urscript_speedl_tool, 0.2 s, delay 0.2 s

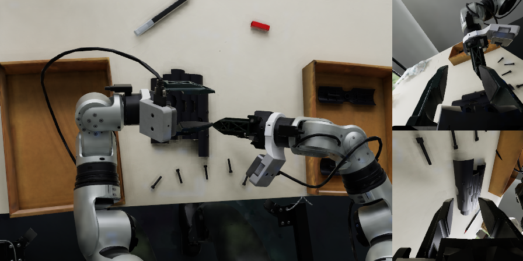R 224 800 118, -69 71 15, -72 -70 1, 39. L 174 728 137, 100 1 6, 5 46 -89, 50. Camera 847, 21 97 13, 98 -21 0

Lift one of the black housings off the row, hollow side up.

speedl(in_tool([-0.005, 0.003, 0.090, -0.05, 0.04, -0.02]), a=5) # right
rq_move(132) # right
speedl(in_tool([0.000, 0.000, 0.000, 0.00, 0.00, 0.00]), a=5) # left
rq_move(101) # left
